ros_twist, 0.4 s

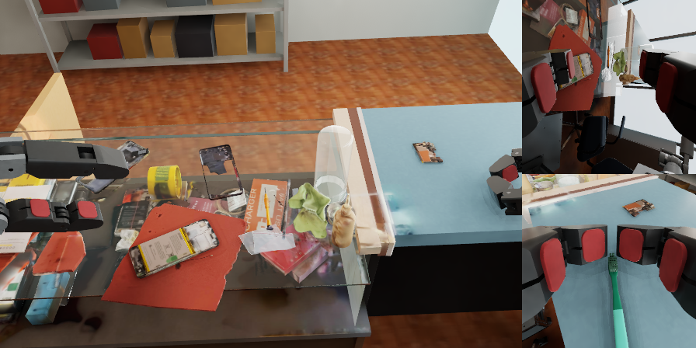R 599 -450 26, 44 75 -50, 86 -51 -1, 2. L 493 252 161, 40 -76 -51, 2 -55 83, 106. Camera -3 -2 676, 71 0 -71, -3 -100 -3

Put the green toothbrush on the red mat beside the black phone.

right_twist: {linear: {x: 0.006, y: -0.002, z: 0.036}, angular: {x: 0.01, y: -0.01, z: 0.00}}
right_gripper: {position: 0.000}
left_twist: {linear: {x: 0.000, y: 0.000, z: 0.000}, angular: {x: 0.00, y: 0.00, z: 0.00}}
left_gripper: {position: 0.106}
